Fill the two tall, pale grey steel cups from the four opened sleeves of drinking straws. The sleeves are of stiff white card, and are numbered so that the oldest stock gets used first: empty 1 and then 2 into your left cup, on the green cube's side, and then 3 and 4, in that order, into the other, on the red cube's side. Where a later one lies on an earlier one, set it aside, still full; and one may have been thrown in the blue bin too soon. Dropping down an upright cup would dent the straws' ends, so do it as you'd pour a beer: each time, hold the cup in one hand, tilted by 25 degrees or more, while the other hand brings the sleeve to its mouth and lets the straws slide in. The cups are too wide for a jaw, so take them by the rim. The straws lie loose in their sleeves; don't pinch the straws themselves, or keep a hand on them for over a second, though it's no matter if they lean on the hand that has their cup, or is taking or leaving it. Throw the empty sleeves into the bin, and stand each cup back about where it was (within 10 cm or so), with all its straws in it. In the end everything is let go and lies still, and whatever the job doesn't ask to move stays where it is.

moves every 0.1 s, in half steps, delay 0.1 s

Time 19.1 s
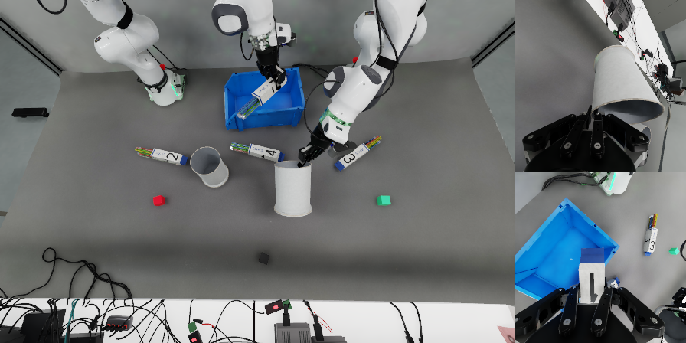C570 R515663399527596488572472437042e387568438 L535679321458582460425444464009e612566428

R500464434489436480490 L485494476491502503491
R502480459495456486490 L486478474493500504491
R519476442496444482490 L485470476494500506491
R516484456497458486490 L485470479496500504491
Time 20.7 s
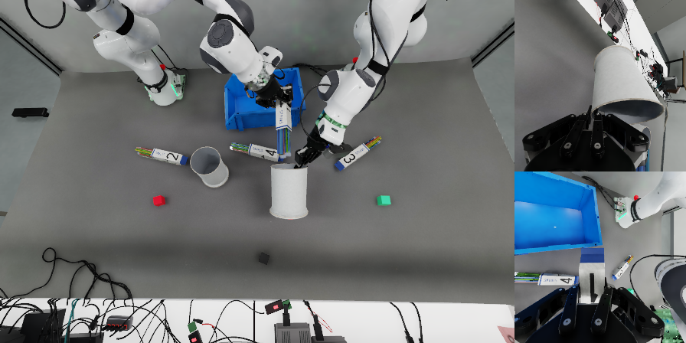C570 R523657372550586509587451493042e389573422 L533679318457580458426442467009e611567425

R496500499
R496500499
hold
hold
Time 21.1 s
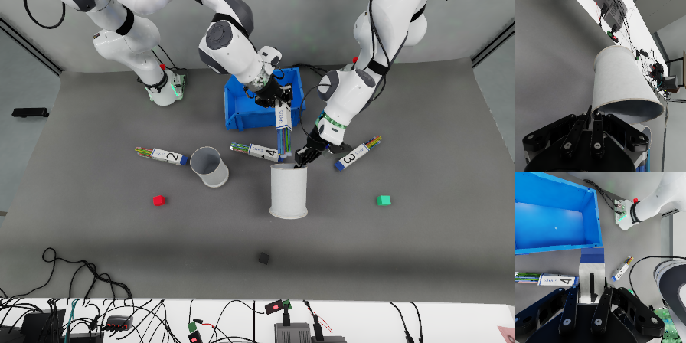C570 R522657371550586510587451494042e388573422 L533679318457580458425442467009e611567425

hold
hold
hold
hold
R500500494504502499490
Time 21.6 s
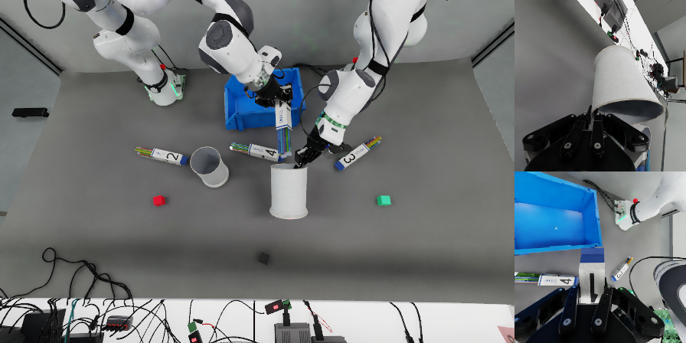C570 R523656372550586511587451494042e388573422 L533679318457580458425442467009e611567425

R500500486506502497490
R502496465516502496490 L500500503499498499491
R507492444524502493490 L500498506496496499491
R511484420533504488490 L501498507496496499491
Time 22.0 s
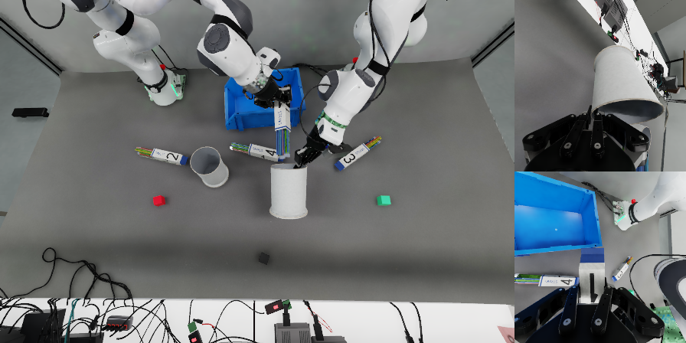C570 R521656369550585514586451490042e388574419 L532679318457580458425443466009e611567425

R517480403538504482490 L503498506496496499491
R521480396546506478490 L504496507499498499491
R524478396548508475490 L504494507501498499491
R527482401553510474490 L504492510510498499491
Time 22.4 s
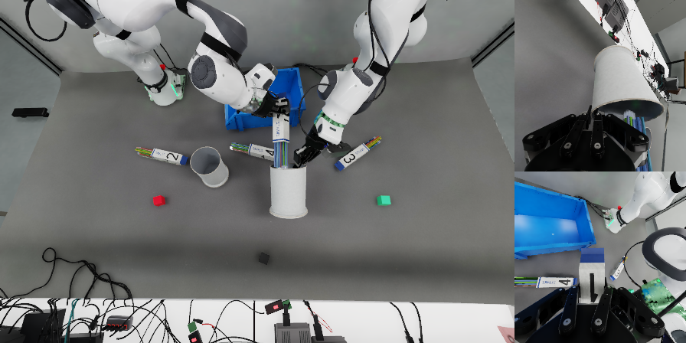C570 R520652356558576529581447476042e388580408 L532679319458580457426443465009e611567425

R528484408556512471490 L505492514521498499491
R525482420558514474490 L503486517530500499491
R525480428558514474490 L501474516534500501491
R524478438557514478490 L497468514535500502491
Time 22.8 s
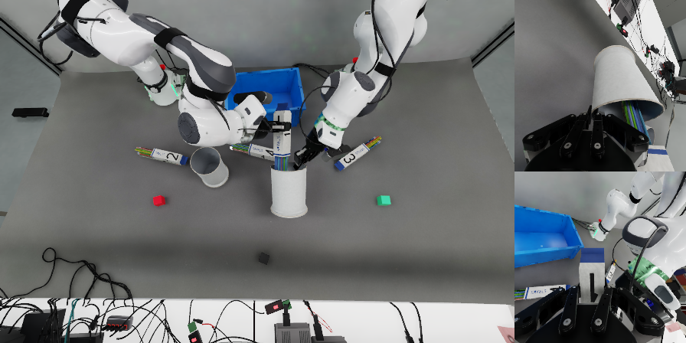C570 R521648343569558543572446457042e387590395 L533681321460586469425449457009e612567425

R522476445557516484490 L497468514538500502491
R520480464544514491490 L497472511533500502491
R519486476534510495490 L498474507527500502491
R516478502520508500490 L494480503516500502491
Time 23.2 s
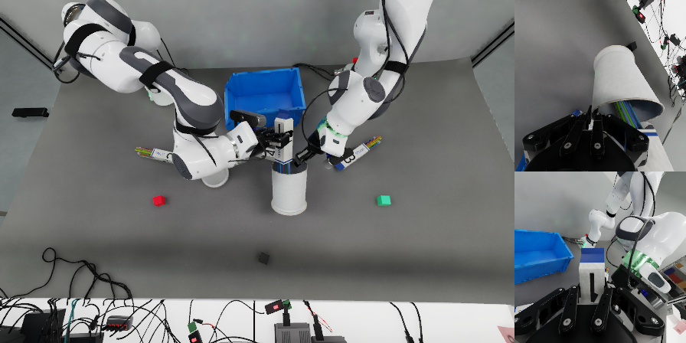C570 R522644337576541550565451442042e387598388 L534678323460590485425458448009e613567425

R514468523513504502490 L490486501507500502491
R511446548508504503490 L489490500
R505428565506504506490 L489492500
R493436590500502511490 L489492500
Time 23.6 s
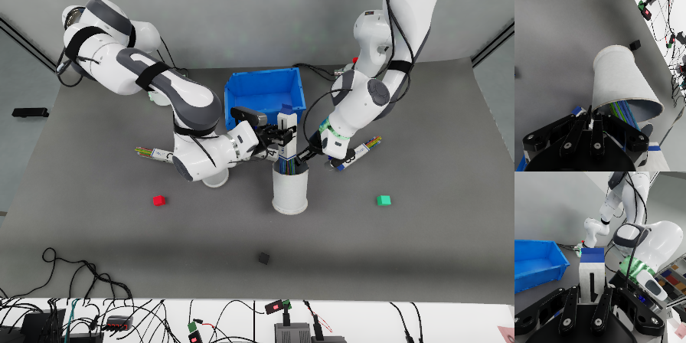C570 R525635340578535552562451439042e386597389 L534678324460591487426459447009e613567425

R481452613494500517490 L489492500
R474506637480490528490 L489492500
R469554652468484536490 L490494498
R472602655451476545490 L493496498
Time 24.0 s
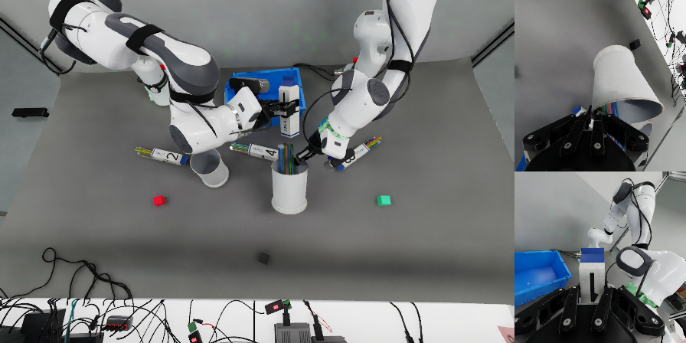C570 R525626358573541556569450447042e384587397 L533677324459591488426459447009e613567425

R474632651438472551490
R480646640428470555490
R485646631423470558490
R485644620421474560490
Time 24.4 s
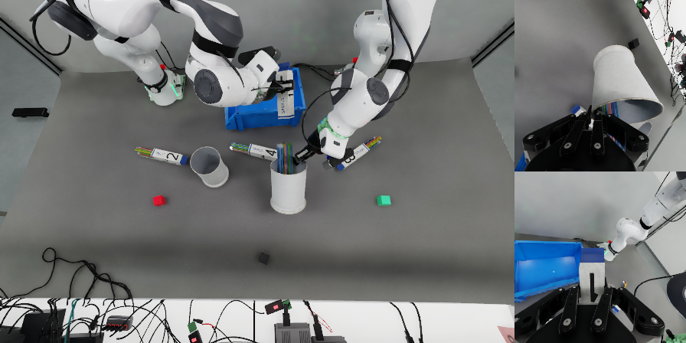C570 R523644383548571551587457477042e388580409 L533676324459590488426459447009e613567425

R487636613421480560490
R487632607423486555490
R487630602426490553490
R489628600434494544490
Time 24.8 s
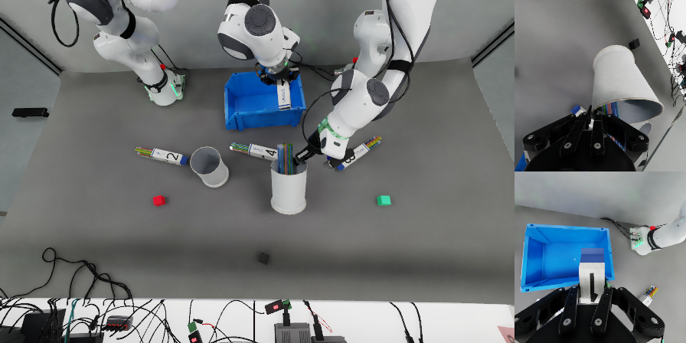C570 R523664404517595526598482502042e397578419 L533677324459591488426459447009e613567425

R491628597443496536490
R494632592459500523490
R499638588474502514490
R505644559484504504490
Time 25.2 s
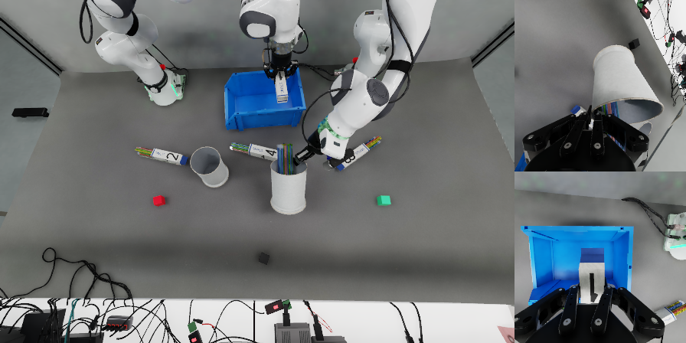C570 R521681423500600504600500507042e405579425 L533677324459590488426459447009e613567425

R507648535489504500490
R508648509492504497490
R509646497492502497490
R510634493493502496490
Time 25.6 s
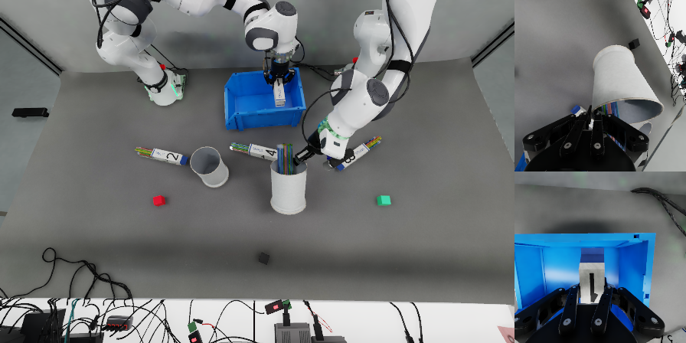C570 R520701428499600503600501507042e412585424 L533677324459590488426459447009e613567425

R510624496493502496490
R510590499493502496524
R511560500492502497524
R511530500492502497524
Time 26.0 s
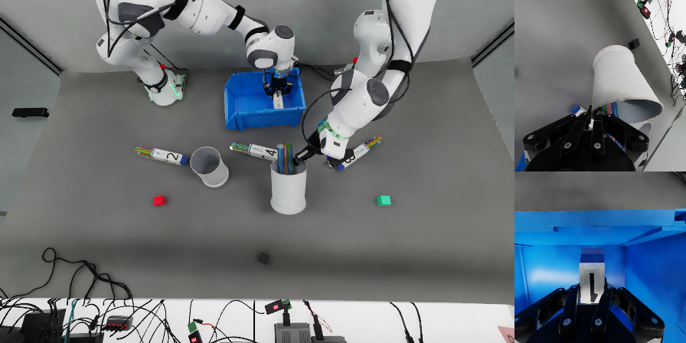C570 R520717428498600504600502506047e417590421 L533677324459590488426459447009e613567425

R513512499490502496519
R514504497492502494500
R513504496492502494500
R511506495490502496500
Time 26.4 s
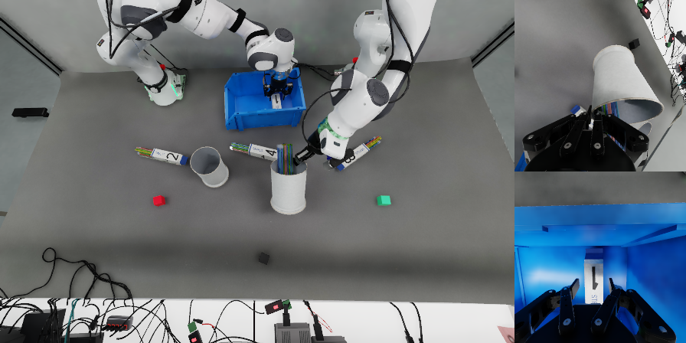C570 R520717429498600504600501506066e418591421 L533677324459590488426459447009e613567425

R511506495492502497500
R509506497493500496500
R506504500
R503504500
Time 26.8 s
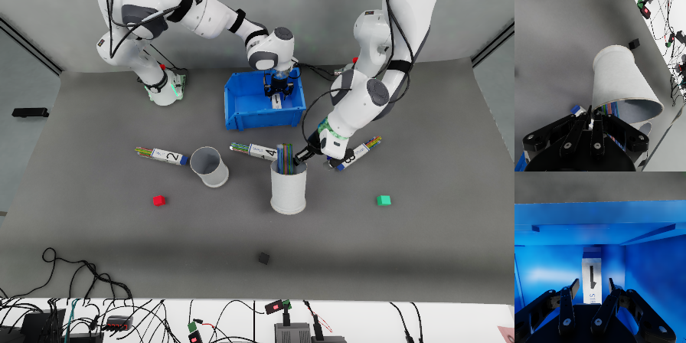C570 R522718428500600500600500506066e418591422 L533677324459590488426459447009e613567425

R499504499
R496504499
R496502499
R496502501
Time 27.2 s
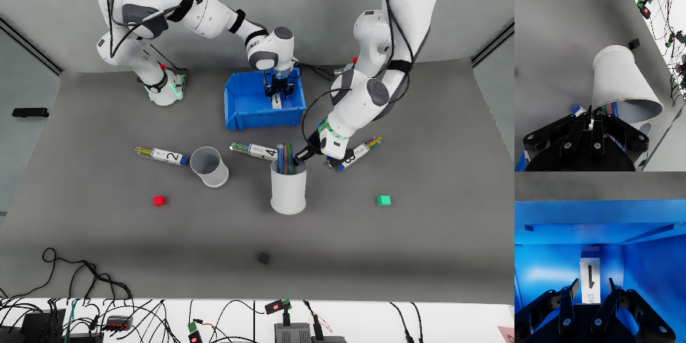C570 R522718428501600499600499506066e418591422 L533677324459590488426459447009e613567425

R496502501
R496502501
hold
hold
hold
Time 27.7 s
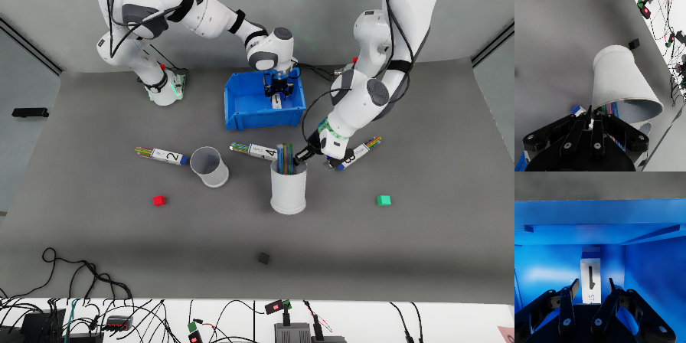C570 R522718428501600500600499506066e418591422 L533677324459590488426459447009e613567425

hold
R499484499
R500472500
R499428499501506501500
R496386496501510501500
R481350480500534503500
R467328466501554504500
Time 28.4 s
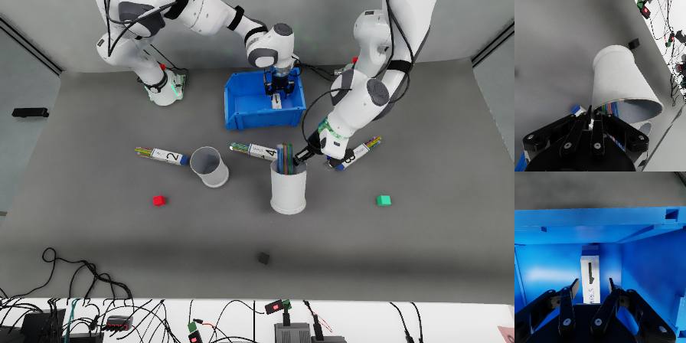C570 R523709426502600499600498501066e414587423 L533677324459590488426459447009e613567425

R444338443501574504500
R429354427503586503500
R415386415503592503500
R407412409504594504500
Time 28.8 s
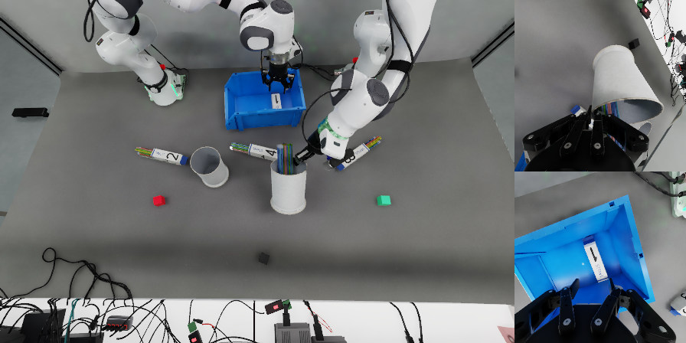C570 R517687414502600498592497461066e404578427 L533677324459590488426459447009e613567425

R402434411506596503500
R405444417506596503500
R406450421506596503500
R409452427506596500500
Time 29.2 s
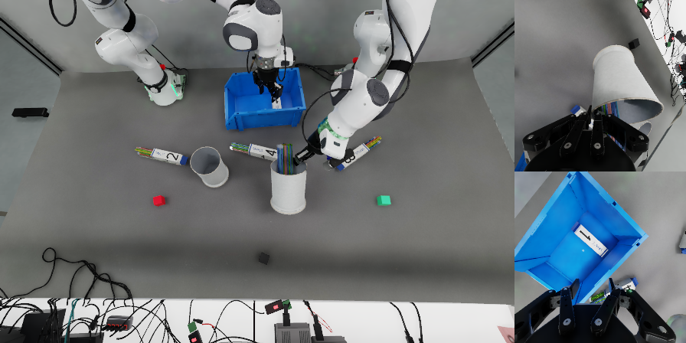C570 R504679397500600497563498422066e395572430 L533677324459590488426459447009e613567425

R412456429506596500500
R412460432506596500500
R413464436506596500500
R415466438507596499500
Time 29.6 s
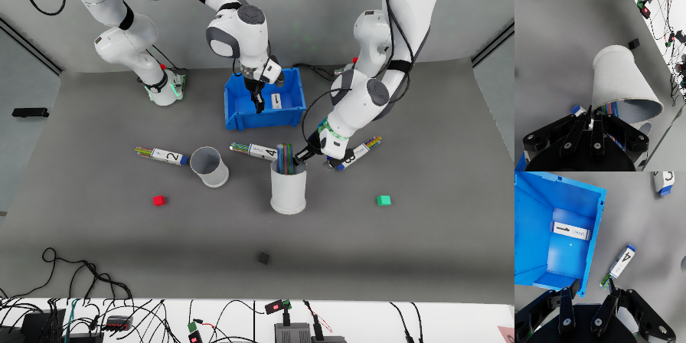C570 R492675382499600497517497402066e389570432 L533677324459590488426459447009e613567425

R416470442507596499500
R416472445507596499500
R414474449507596499500
R414476452506596497500
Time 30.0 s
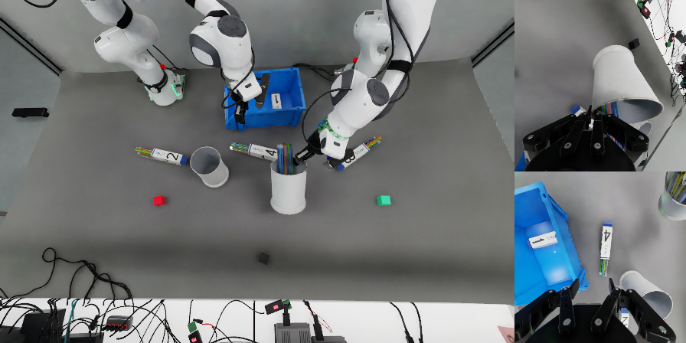C570 R480673369499600497468497405066e384568433 L533677324459590488426459447009e613567425

R414478455507596496500
R413480456507596496500
R413484459507596496500
R411488460506596494500
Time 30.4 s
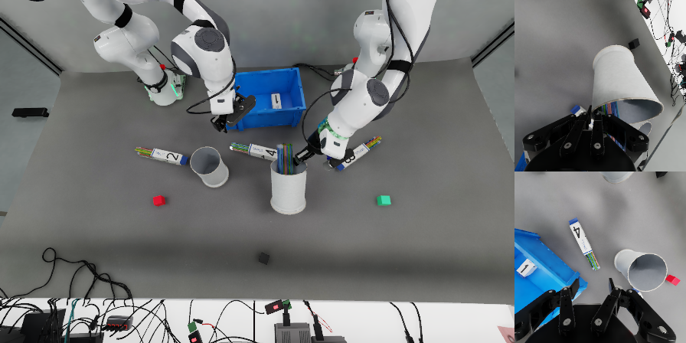C570 R467672358498600498426497433066e381567434 L533677324459590488426459447009e613567425

R411492466506594494500
R411494469506594494500
R411498472503594494500
R411502475502596493500
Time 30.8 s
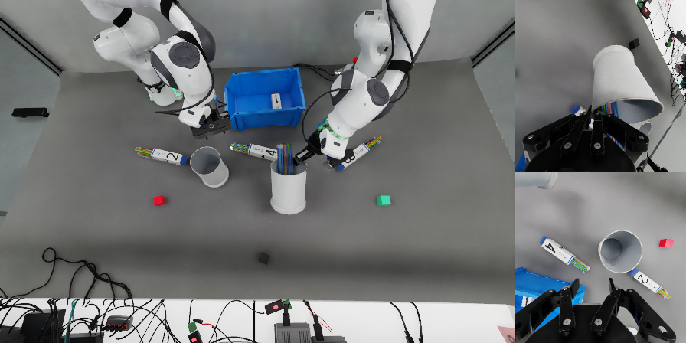C570 R451673350497600499403496476066e377566435 L533677324459590488426459447009e613567425

R408508480502596493500
R405512486502596493500
R402516494502596493500
R402520500500596492500
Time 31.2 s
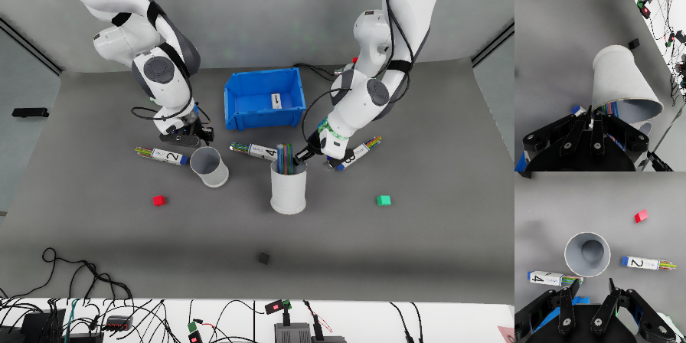C570 R435677344496600500403496525066e374565436 L533677324459590488426459447009e613567425

R401526507500596492500
R399530514500596492500
R398538521500596492500
R401544527500596492500
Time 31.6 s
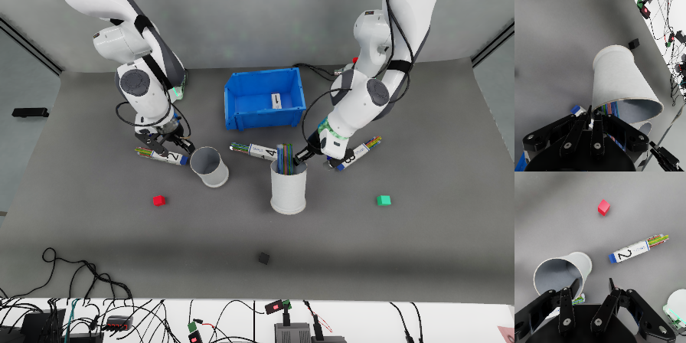C570 R418683343497600500427497569066e370565438 L533677324459590488426459447009e613567425

R402554534500596492500
R403562538499596493500
R407578542499596493500
R412590547499596493500
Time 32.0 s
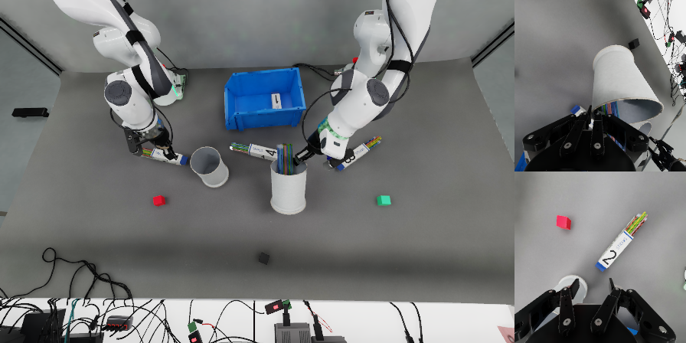C570 R402695346498600501469499595066e368564440 L533677324459590488426459447009e613567425

R426608544499592493500
R440620539497588494500
R466604525500568494500
R483586511501548496500
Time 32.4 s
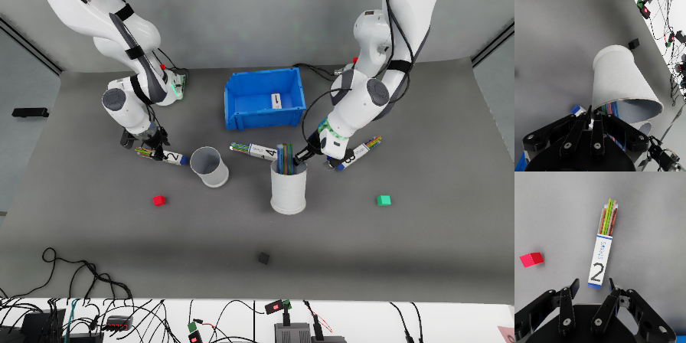C570 R390711353500600499514501599066e367565436 L533677324459590488426459447009e613567425

R496552499503526497500
R502524490501514499500
R503506489501506499500
R503496486
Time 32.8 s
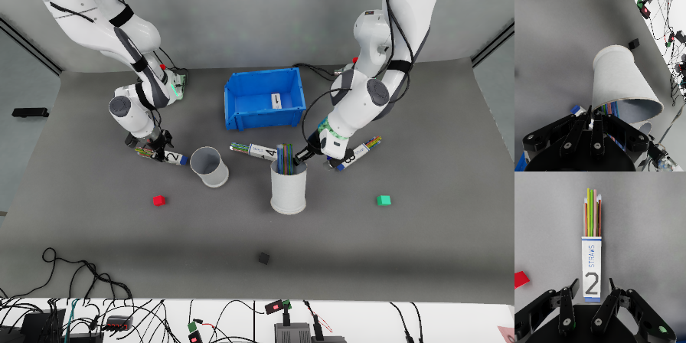C570 R389718354500600500524500597066e368566431 L533677324459590488426459447009e613567425

R503494486
R503494486
R503496489
R503498494
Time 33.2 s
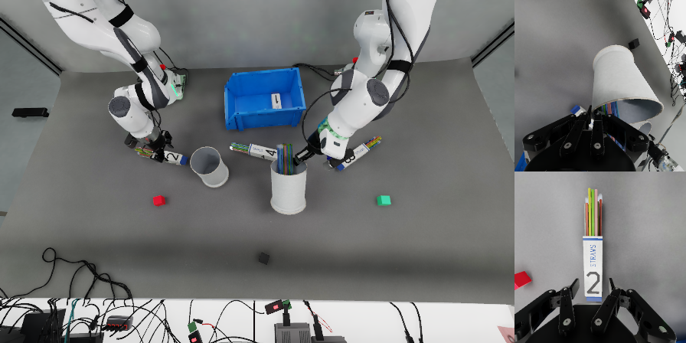C570 R389717353501600499524501597066e368566430 L533677324459590488426459447009e613567425

hold
R503504503
R503504503
R504504501
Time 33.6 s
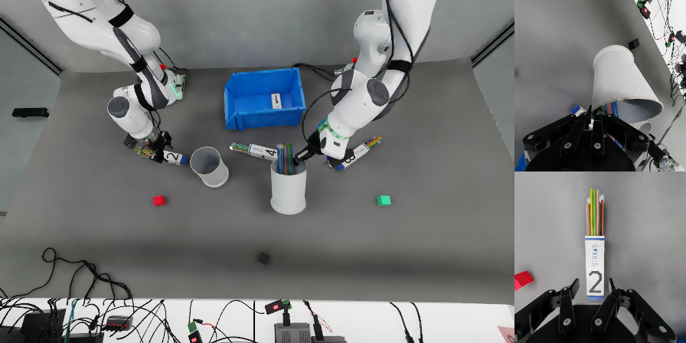C570 R389717353500600500525500597066e368566430 L533677324459590488426459447009e613567425

R504502501
R504502501
hold
hold
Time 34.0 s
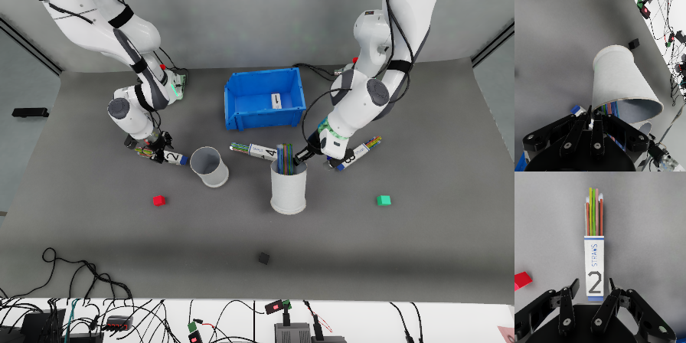C570 R390718353501600500525499597066e368566430 L533677324459590488426459447009e613567425

hold
hold
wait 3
R499506499 L499500499497500500491
R499514499 L496502496494500500491
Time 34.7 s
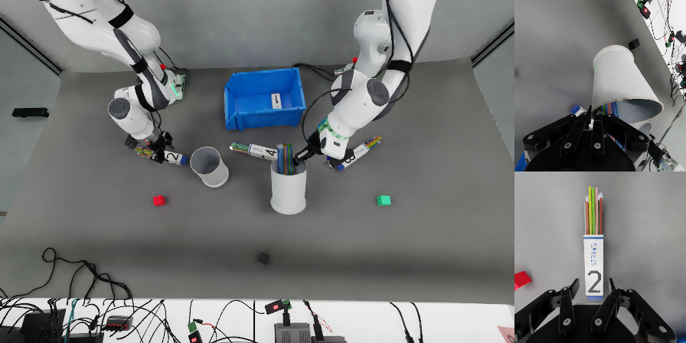C570 R390718353501600501525499597066e368567429 L533677323459590487426459447009e613567425

R499540499 L487504493483502500491
R500564497 L479504493475502500491
R500572494 L472506494466502499491
R500572494 L469508494463502499491
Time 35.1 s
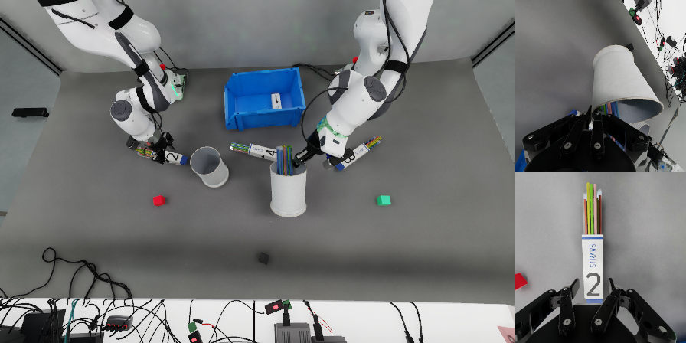C570 R390723353501600501526499597066e369568425 L531677321459588477426453452009e612567425

R499552493 L469508494462502498491
R499530490 L472508491462502498491
R500512489 L475508491469502497491
R500502489494498503500 L475508491476502498491
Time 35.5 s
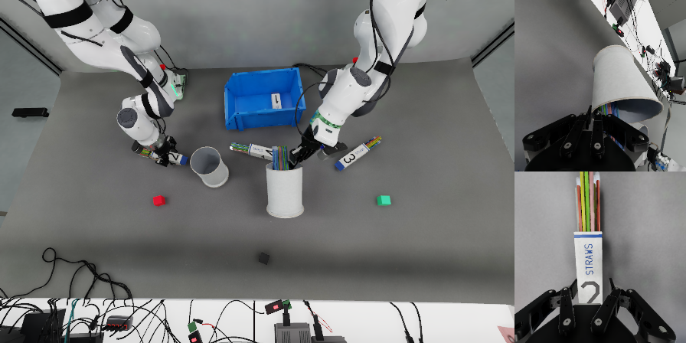C570 R390730353502600503526497596066e370571418 L528677320459582460426444463009e610567426

R500498492494498503460 L482506493486500500491
R500498497496500501460 L486504491492500500491
R500492500499500501460 L490502493
R499488504499500501460 L492502494
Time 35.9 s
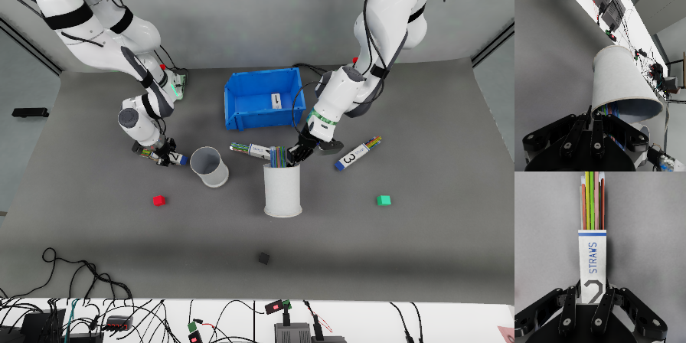C570 R390729352501600500525499597042e370571418 L527678319459580456425443467009e609568425

R507458507500500500460 L490502496
R514428509500500500460 L489502497
R548396523500500500460 L490502498
R581372538 L492502497
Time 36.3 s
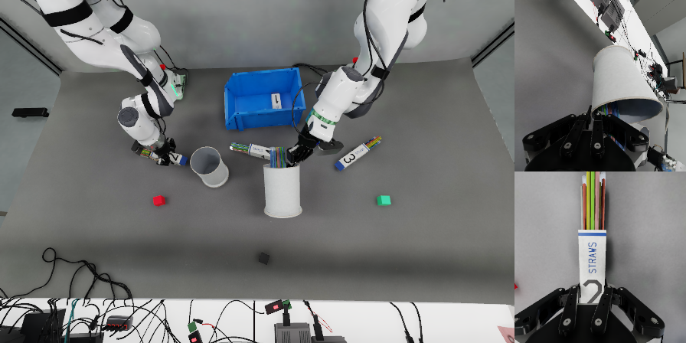C570 R391725351500600500524500597042e370569422 L526678319459579455425443467009e609568425

R619368557 L494502497
R639374569 L497500497
R647388574 L499498496
R646400573 L499498496
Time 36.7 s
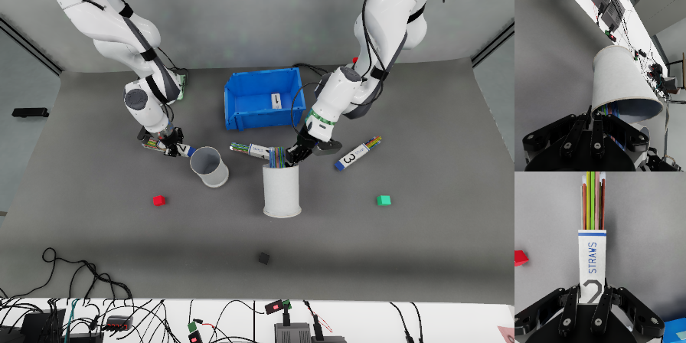C570 R411708358500600499524501597042e371565436 L526679319459579455425443466009e609568424

R645406569 L497498497
R645410563503500497490 L497498497
R645410560497486497490 L497498497
R646410559493472498490
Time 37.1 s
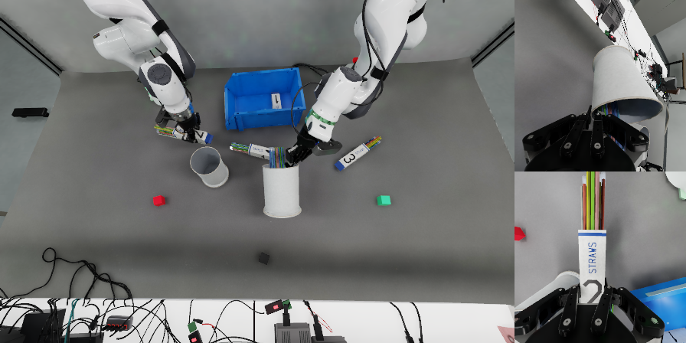C570 R437695367500600496519504598042e372564446 L525678319459579455425442467009e609568424

R643408559486452497490
R639408557477436497490
R625408551472422494490
R615410544468414492490
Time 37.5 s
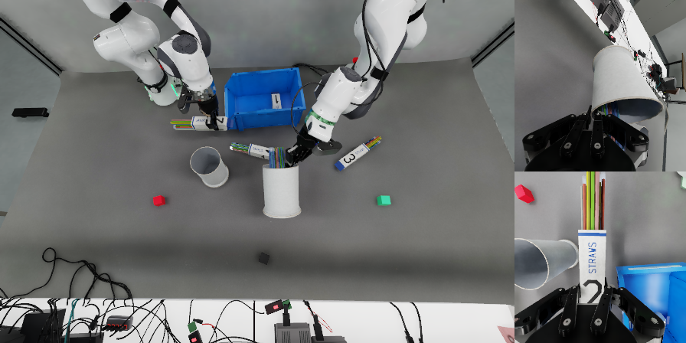C570 R458684375505599488494512599042e372564450 L525678319459579455426442466009e609568424

R606412537466410488490
R601416533466408485490
R600416531468408481490
R600418531472408477490
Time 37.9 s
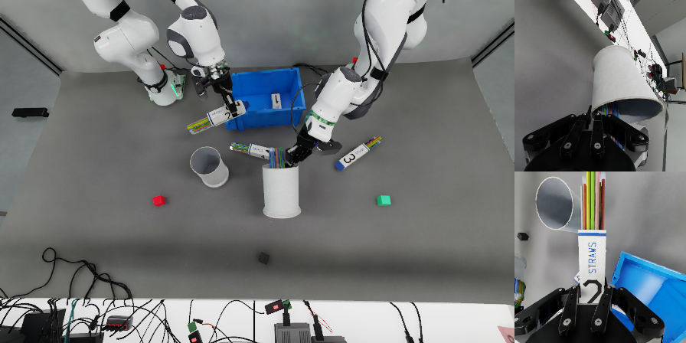C570 R476673380521595477453530583042e371564454 L525678319459579455426442466009e609568424

R601416533478408474490
R604412533481408471490
R613408530485410467490
R621408527489412466490
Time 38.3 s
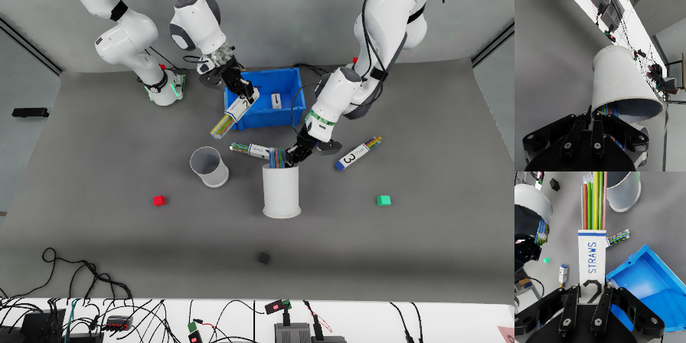C570 R492661385545588483427547550042e369564453 L525678319459579455426442466009e609568424

R596434518493436476490
R605446496496440476490
R615454483500436477490
R602468473503444480490
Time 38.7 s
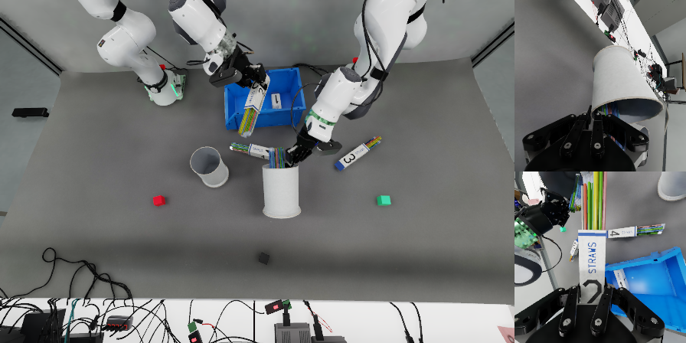C570 R506650387560580499422559519042e373564448 L525678319459579455426442466009e609568424

R585480462503458483490
R558492471503474489490
R540496489503484492490
R525492503504490493490
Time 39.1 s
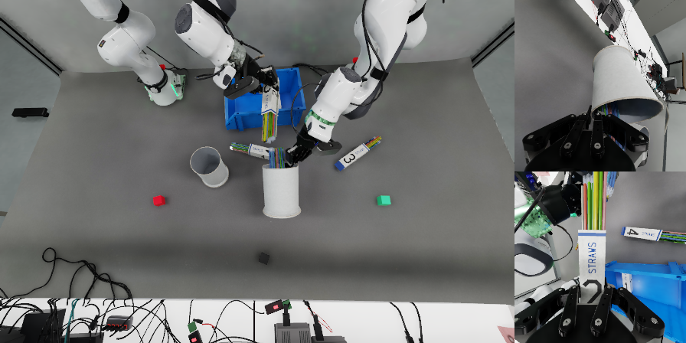C570 R513650381562578506422562510042e378565442 L525678319459579455425442466009e609568424

R518486510504492493490
R514484512503494494490
R511486511503494494490
R510488510503494494490
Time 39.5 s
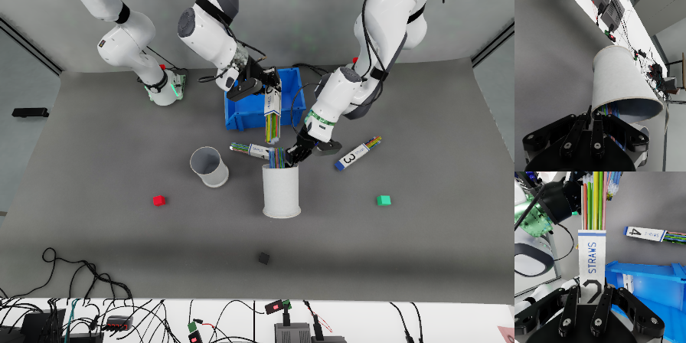C570 R515649382564577508423563509042e380565441 L525678319459579455425442466009e609568424

R506494506
R503498503
hold
hold
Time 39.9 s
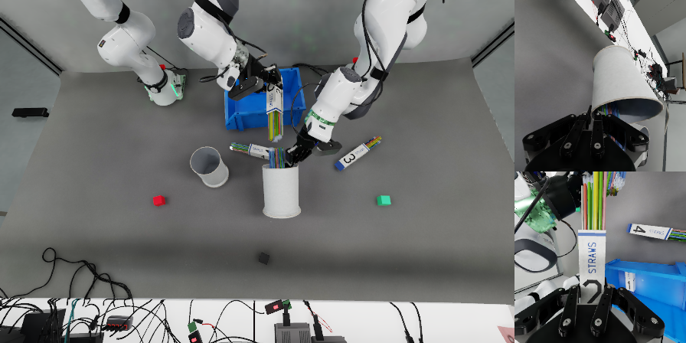C570 R515648383564576510424564508042e380566441 L525678319459579455425442466009e609568424

hold
hold
hold
hold
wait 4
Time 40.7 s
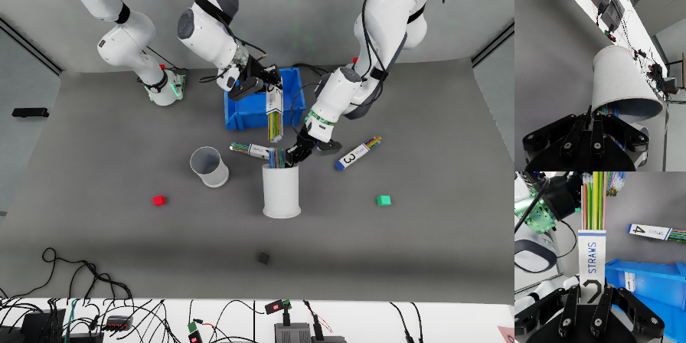C570 R515648382564576510423564509042e380566441 L525678319459579455425442466009e609568424

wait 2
R500498492503500500490
R500498483506500500490
R502494456513500496490 L501500499499502501491
R505492434520500495490 L500500497497504503491
R506496405524500490490 L500500497497504503491
R509502388527500491490 L500502497497504503491
